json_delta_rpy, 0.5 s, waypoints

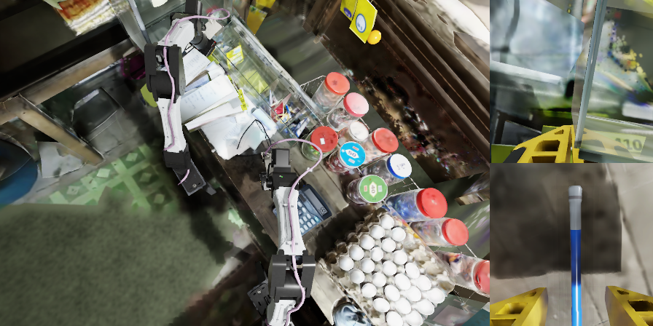R 259 83 29, 7 19 -98, 94 -34 0, 40. L 346 674 45, 37 13 -92, 27 -96 -3, 0. Camera 96 18 955, 12 18 -98, 84 -54 0

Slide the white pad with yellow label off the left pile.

{"right": {"position": {"x": -1.0, "y": -4.8, "z": -14.1}, "rotation": {"roll": -1.0, "pitch": 0.7, "yaw": -0.6}, "grip": 0.41}, "left": {"position": {"x": -6.1, "y": -3.8, "z": -6.5}, "rotation": {"roll": -0.9, "pitch": 1.1, "yaw": -0.1}}}
